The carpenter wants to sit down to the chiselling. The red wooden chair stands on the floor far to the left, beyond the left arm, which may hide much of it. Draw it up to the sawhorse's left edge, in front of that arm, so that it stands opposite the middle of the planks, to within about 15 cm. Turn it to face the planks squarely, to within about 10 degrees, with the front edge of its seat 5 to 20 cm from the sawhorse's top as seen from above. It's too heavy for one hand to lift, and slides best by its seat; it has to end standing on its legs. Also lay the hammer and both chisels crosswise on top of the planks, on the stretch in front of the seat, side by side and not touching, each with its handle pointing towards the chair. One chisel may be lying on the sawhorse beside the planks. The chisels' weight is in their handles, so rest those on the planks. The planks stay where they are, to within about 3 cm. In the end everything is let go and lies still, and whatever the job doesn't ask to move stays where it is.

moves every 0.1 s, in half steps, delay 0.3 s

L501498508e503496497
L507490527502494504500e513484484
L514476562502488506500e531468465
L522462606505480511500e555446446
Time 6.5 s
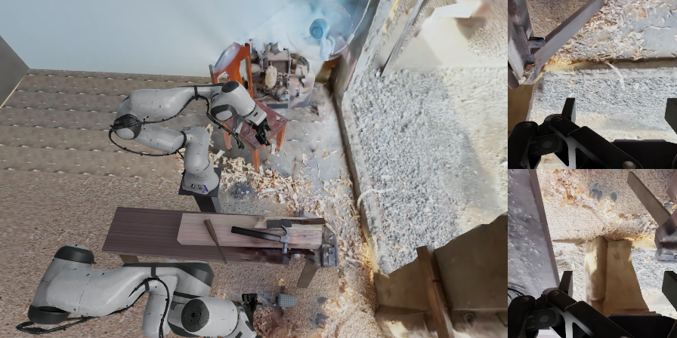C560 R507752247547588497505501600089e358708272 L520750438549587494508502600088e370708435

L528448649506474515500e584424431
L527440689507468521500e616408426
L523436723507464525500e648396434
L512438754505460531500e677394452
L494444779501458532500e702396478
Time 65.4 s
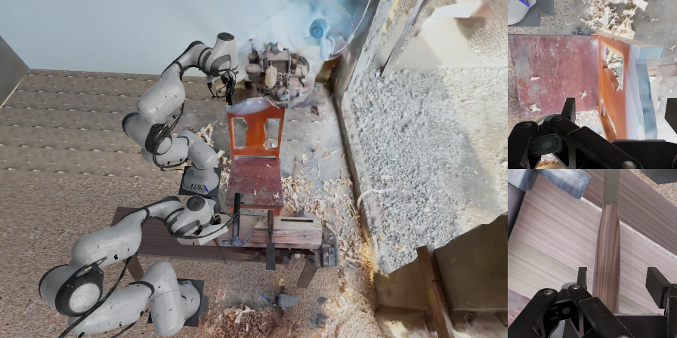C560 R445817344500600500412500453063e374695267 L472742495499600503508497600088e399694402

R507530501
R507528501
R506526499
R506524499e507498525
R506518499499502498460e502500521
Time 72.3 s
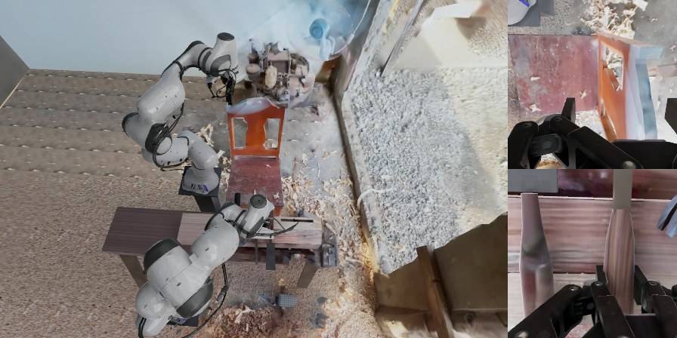C560 R504824349498600500400498502033e449688273 L472742495499600503508497600088e399694402

R502494495
R502494495
R502494495
R503494497
R503494497
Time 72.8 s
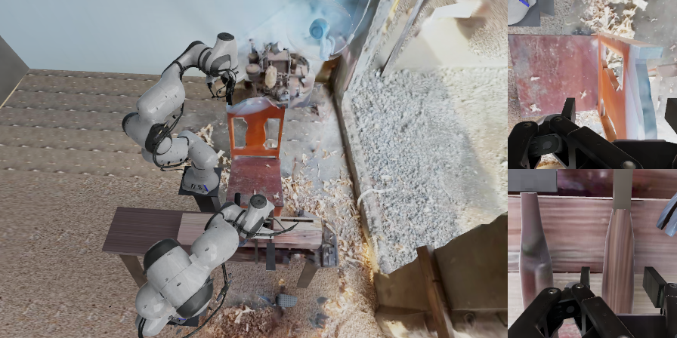C560 R504824349498600500400498503058e449688273 L472742495499600503508497600088e399694402

R504494498
R504494498
R504496498
R504494498
R504490498
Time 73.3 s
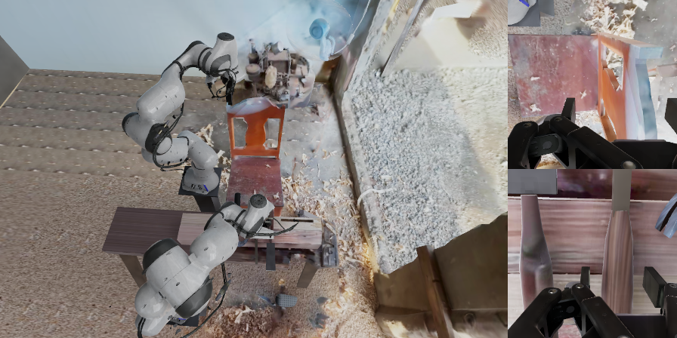C560 R504824349498600500400498503058e448687273 L472742495499600503508497600088e399694402

R504454498
R506426498
R509426496498498494500
R516418476491502489500
R517412460487508486500e311500606
R525400437487520486508
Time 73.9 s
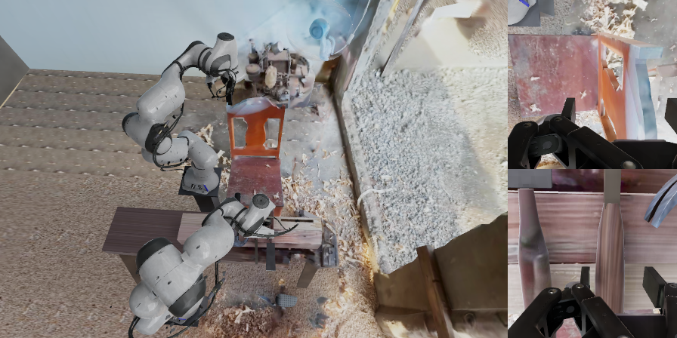C560 R503818350493600504400493503058e441686275 L472742495499600503508497600088e399694402

R532388423491532484508
R533386410494540487513
R529390400495544489505
R524398398497546493510
R518404396498548494506
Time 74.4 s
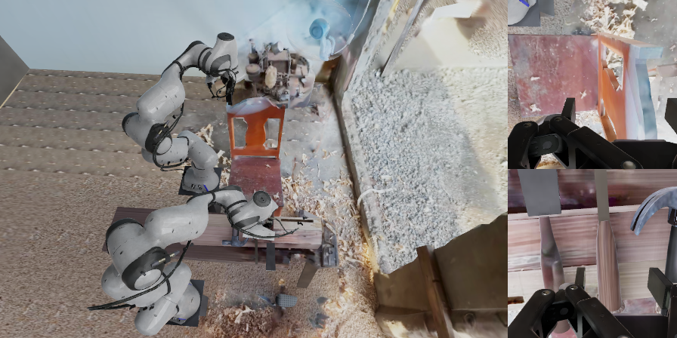C560 R504803343495600501401495514067e414685289 L472742495499600503508497600088e399694402

R515408398498550496512
R514410400498552496508
R514412400498552496512
R516410401498554496505
R512436427499540498505
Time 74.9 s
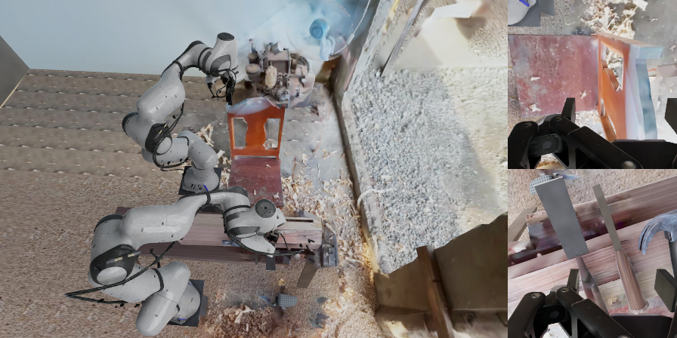C560 R509785325499600500408499540081e398689293 L472742495499600503508497600088e399694402

R509462455497528499500e497500497
R505484476498516501500
R504496485496512502500
R503498486497510503500
R503498486497508503500
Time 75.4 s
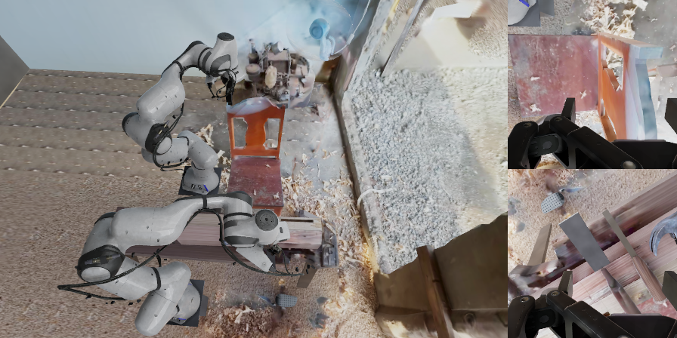C560 R511773312501600501419500559089e392691295 L472742495499600503508497600088e399694402

R503498486497508503500
R504496485496508502500
R505496487496508502500
R505496487496508502500
R505496487496508502500
R504498485496508502500
R504498485496506502500
R505498487
R504498489
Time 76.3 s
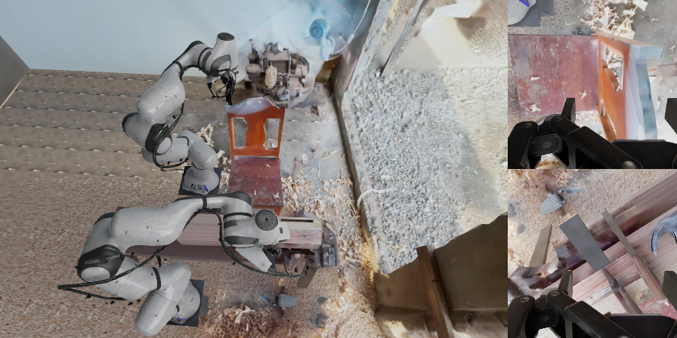C560 R511773312501600501420500560089e392692295 L472742495499600503508497600088e399694402

R504498489
R504498489
R504498489
R504498494
hold
hold
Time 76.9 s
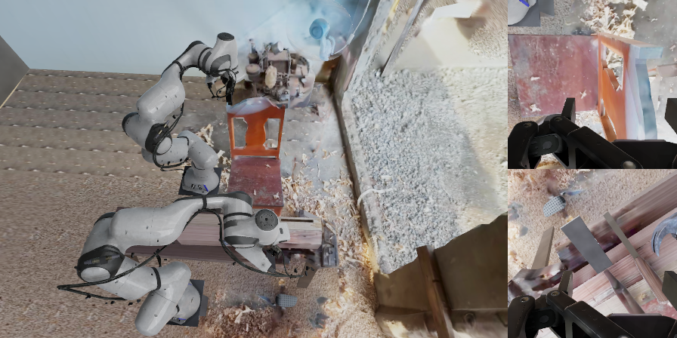C560 R511772311501600499421501561089e392691295 L472742495499600503508497600088e399694402

hold
hold
hold
hold
hold
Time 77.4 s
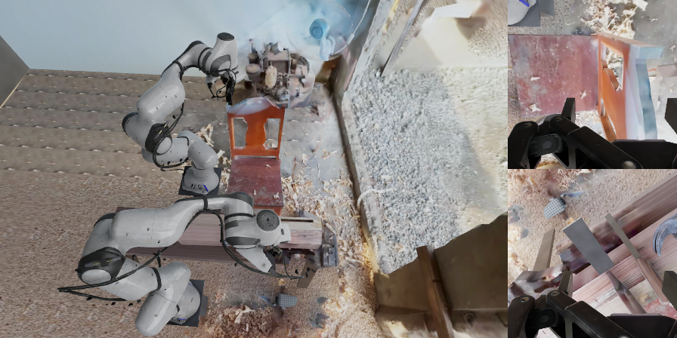C560 R512772310500600499422501562089e393691294 L472742495499600503508497600088e399694402

hold
hold
hold
hold
hold
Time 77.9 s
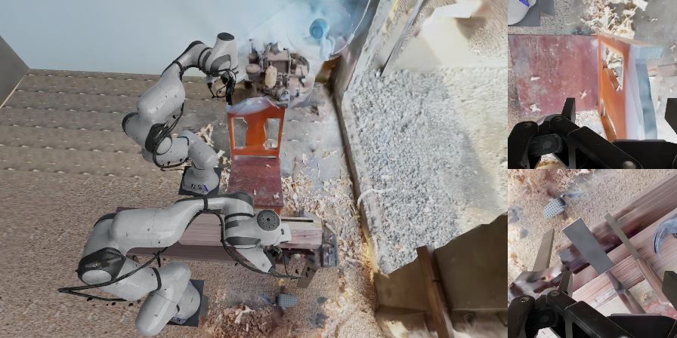C560 R511772311500600499422501562089e393690294 L472742495499600503508497600088e399694402

hold
hold
hold
hold
hold
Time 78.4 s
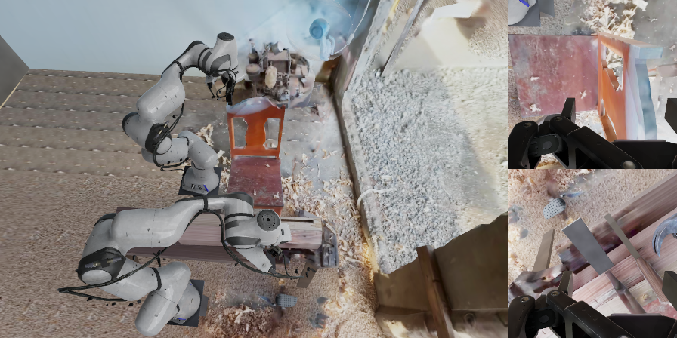C560 R511772310500600499422501562089e393690294 L472742495499600503508497600088e399694402

hold
hold
hold
hold
hold
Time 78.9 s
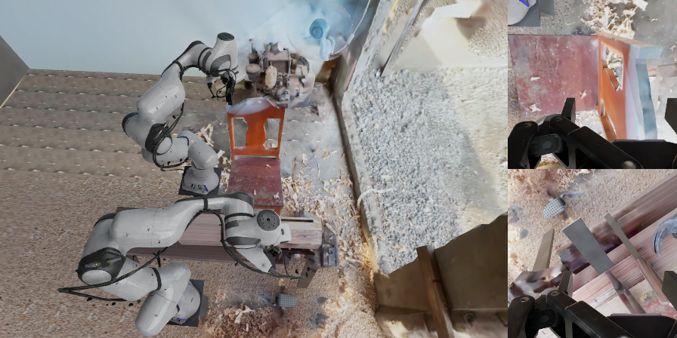C560 R511772310500600499422501562089e393690294 L472742495499600503508497600088e399694402

done
